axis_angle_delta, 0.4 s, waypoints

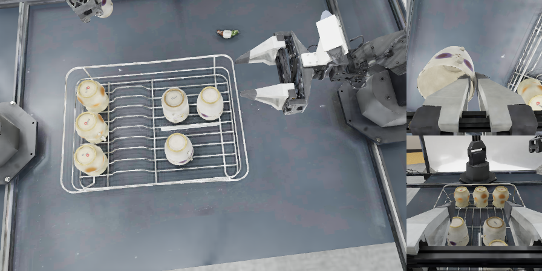R 3 -109 233, 1 100 -1, 100 -1 0, 62. L 243 182 184, 15 -19 -97, -95 -29 -9, 4. Camera -298 -9 794, 33 -2 -94, -11 -99 -2

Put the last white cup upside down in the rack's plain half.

right rotation: 0.64 0.12 -0.76 0.1; gripper: 6.2
left position: -7.0 -2.3 4.2; rotation: -0.89 -0.41 -0.20 22.6; gripper: 0.0
